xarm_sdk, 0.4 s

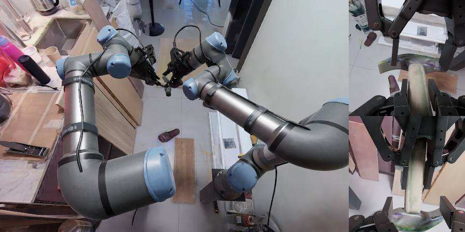R 419 86 207, 1 68 -73, 98 16 15, 64. L 413 125 205, 11 -51 -85, -98 -22 0, 29. Camera -148 29 839, 50 1 -87, 4 -100 1
right.set_servo_cartesian([418.5, 86.2, 207.1, 168.1, -41.4, 107.2])
right.set_gripper_position(618)
left.set_servo_cartesian([413.1, 124.5, 205.5, 179.7, -31.8, -77.2])
left.set_gripper_position(281)

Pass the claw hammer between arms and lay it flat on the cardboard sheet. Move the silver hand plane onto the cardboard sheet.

right.set_servo_cartesian([418.2, 70.9, 224.4, 168.2, -41.4, 107.1])
right.set_gripper_position(812)
left.set_servo_cartesian([412.8, 125.5, 208.1, 179.8, -31.8, -77.3])
left.set_gripper_position(2)
